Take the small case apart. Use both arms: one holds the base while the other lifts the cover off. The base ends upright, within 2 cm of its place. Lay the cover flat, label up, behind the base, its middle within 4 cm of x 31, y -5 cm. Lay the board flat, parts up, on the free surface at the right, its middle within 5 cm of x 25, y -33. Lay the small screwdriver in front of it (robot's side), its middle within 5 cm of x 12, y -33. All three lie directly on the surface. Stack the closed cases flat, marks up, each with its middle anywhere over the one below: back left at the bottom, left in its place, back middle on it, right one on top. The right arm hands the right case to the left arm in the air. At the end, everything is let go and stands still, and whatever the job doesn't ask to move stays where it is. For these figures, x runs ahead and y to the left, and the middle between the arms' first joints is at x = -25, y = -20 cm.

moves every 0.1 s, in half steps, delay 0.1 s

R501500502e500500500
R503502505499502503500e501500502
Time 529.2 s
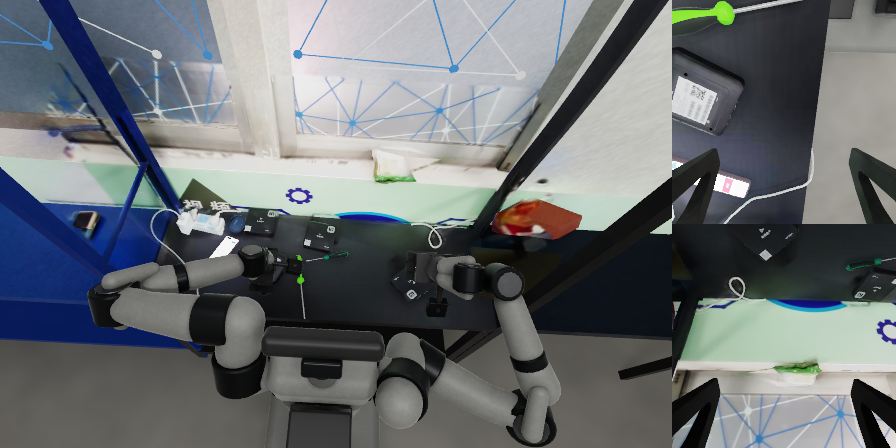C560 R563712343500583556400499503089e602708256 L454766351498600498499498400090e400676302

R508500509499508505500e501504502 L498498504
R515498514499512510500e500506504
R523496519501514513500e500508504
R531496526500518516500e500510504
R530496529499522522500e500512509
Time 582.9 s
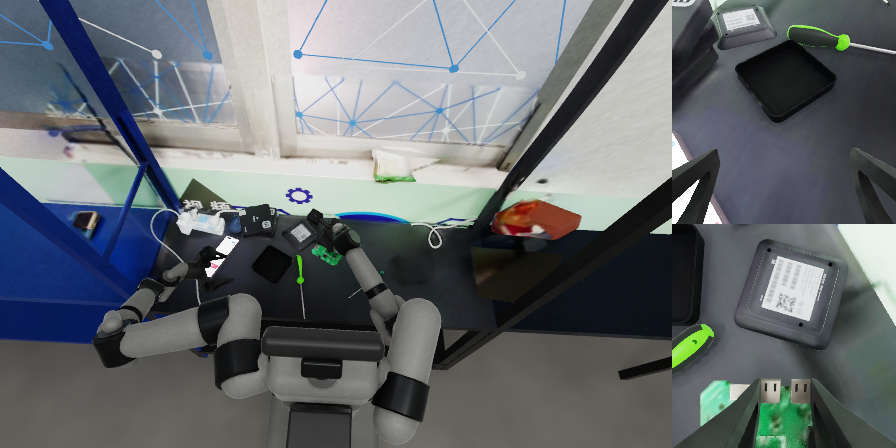C560 R500790402453584529552500585033e553744309 L419787371578553532538500408089e393703289

R627498520
R619502519
R612506519
R568532510
R531558501
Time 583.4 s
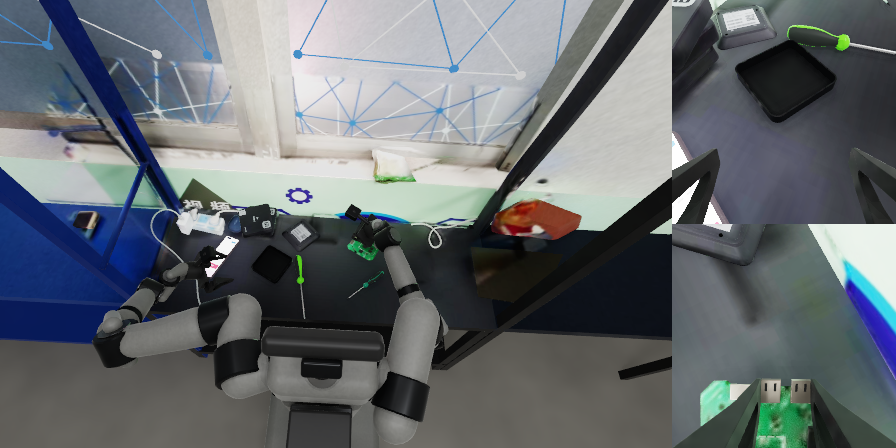C560 R529793408454584530552498585033e564743306 L419787371578553532538500408089e393703289

R500556496
R490544499
R495528503
R496518505
R496506505
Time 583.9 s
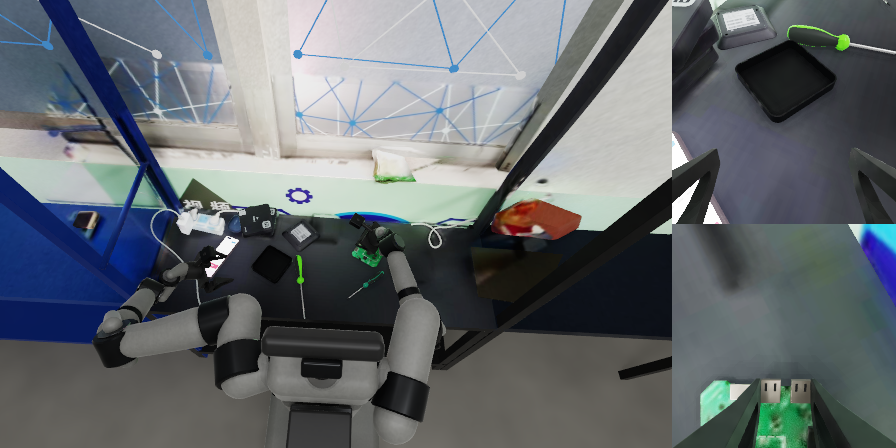C560 R529805407453584528551500586033e563743306 L419787371578553532538500408089e393703289

R496498505
R498494504
R499496503
R499496503
R499494503
R499496503
hold
R498498501500500500518
R498498501500500500518
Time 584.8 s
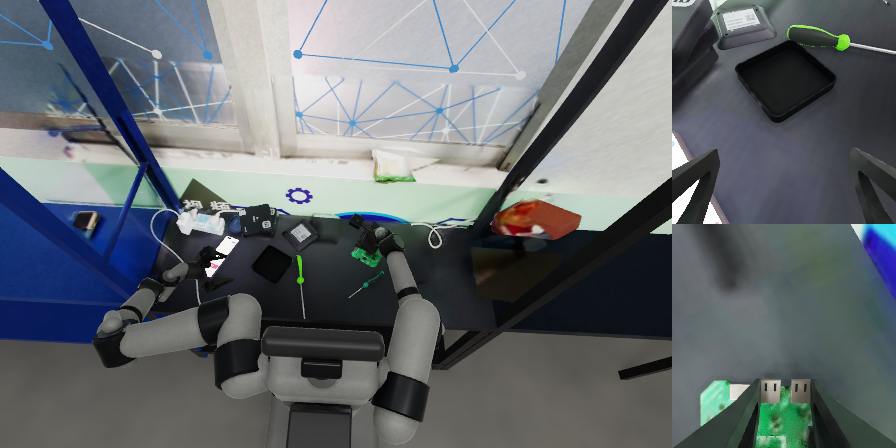C560 R529805407453584528551500586037e562743306 L419787371578553532538500408089e393703289

R500500500500500500512
hold
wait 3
R500480500
R499460498
R498436485
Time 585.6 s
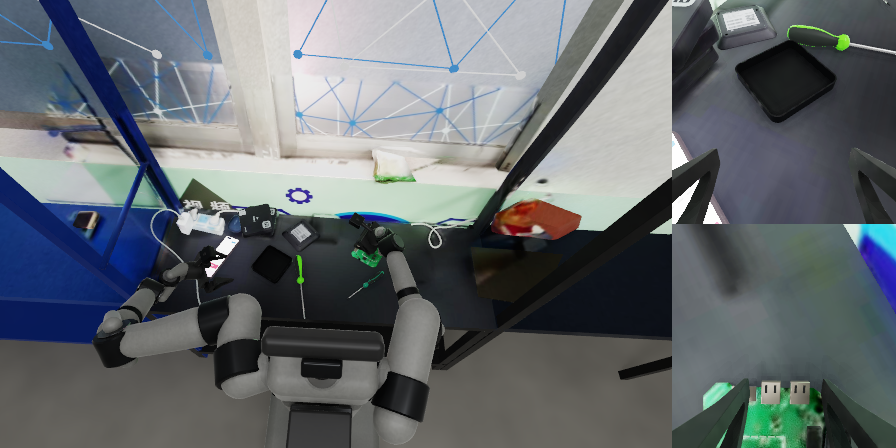C560 R528801408453583530552499585049e564743306 L419787371578553532538500408089e393703289

R503428468
R500432463
R500448459
R500468463
R500480472
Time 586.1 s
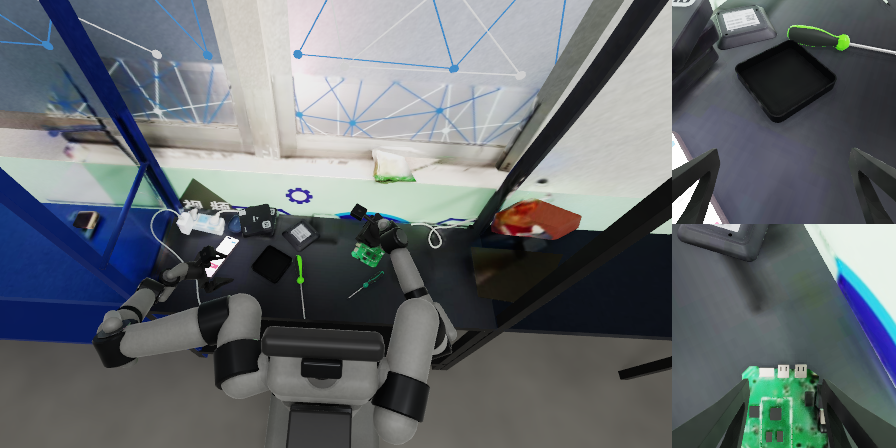C560 R529782403454583531552497585049e570742303 L419787371578553532538500408089e393703289

R499496482
R497506486
R496508489
R498510488
R499508489
R499508489
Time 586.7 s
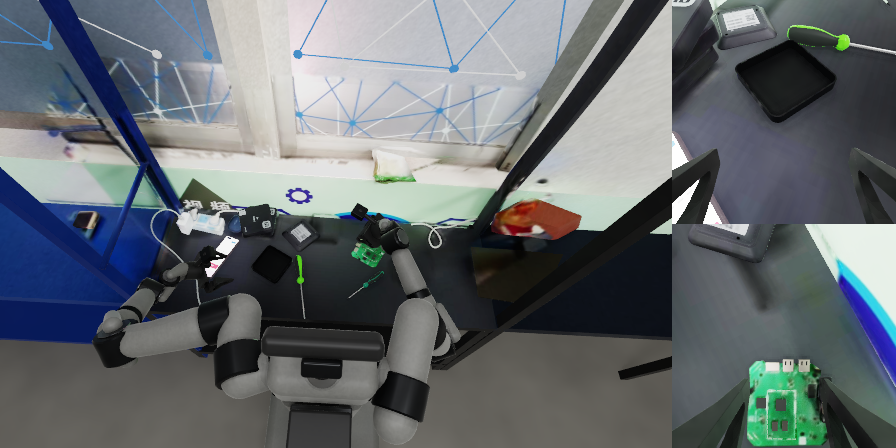C560 R529781401454583530552497586049e571742302 L419787371578553532538500408089e393703289

R498506492
R498504497
hold
hold
hold
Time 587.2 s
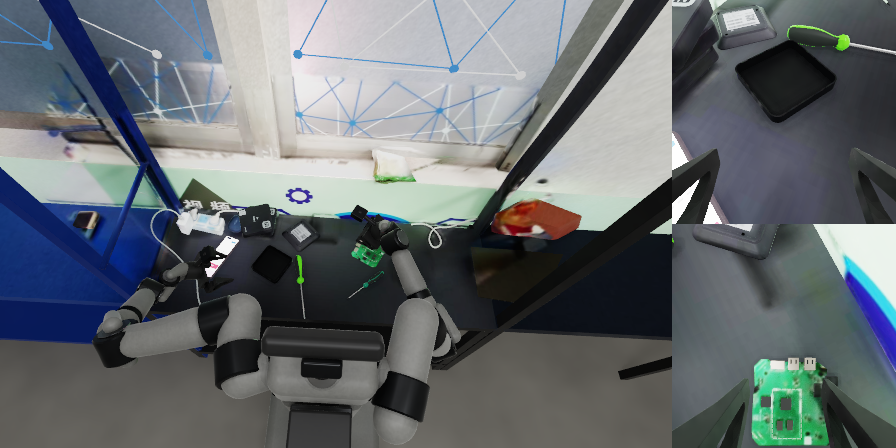C560 R529782400454584529551498586049e571742301 L419787371578553532538500408089e393703289

hold
hold
hold
hold
hold
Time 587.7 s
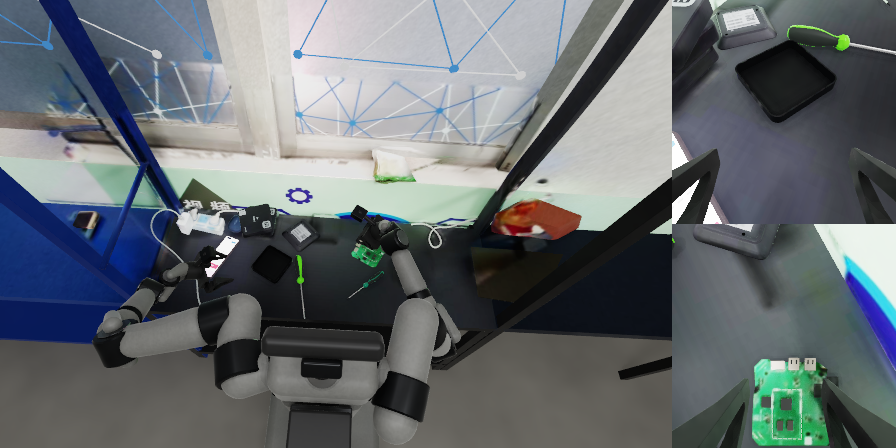C560 R529782400454584529551498586049e571742301 L419787371578553532538500408089e393703289

hold
hold
hold
hold
hold
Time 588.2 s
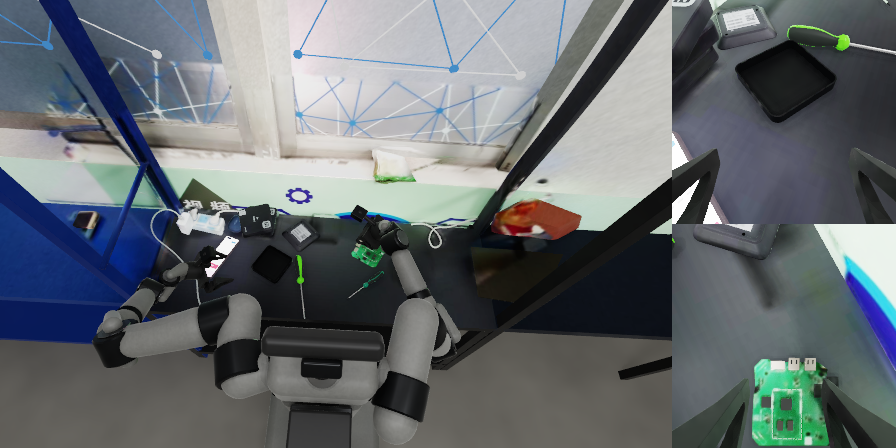C560 R529782400454584529551498586049e571742301 L419787371578553532538500408089e393703289

done
